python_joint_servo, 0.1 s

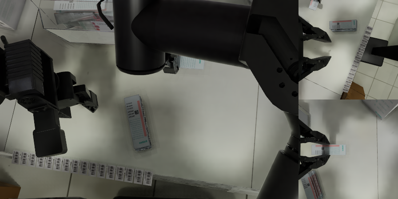R joints 66 -157 -67 -99 118 -68 -39, 457 -105 56, 0 -1 -100, -100 9 0, 36. L joints -96 49 -94 -129 -1 5 -88, 325 96 97, 0 0 -100, -25 97 0, 49. Camera 155 -198 856, 24 17 -95, 5 -98 -17
right.servo_j([1.158, -2.743, -1.172, -1.729, 2.051, -1.187, -0.676])
right.gripper.move(0.036)
left.servo_j([-1.680, 0.854, -1.639, -2.260, -0.013, 0.083, -1.530])
left.gripper.move(0.049)

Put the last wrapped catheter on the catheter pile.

right.servo_j([1.226, -2.792, -1.330, -1.618, 1.730, -1.402, -0.364])
right.gripper.move(0.025)
left.servo_j([-1.699, 1.057, -1.634, -2.271, -0.004, -0.088, -1.542])
left.gripper.move(0.050)
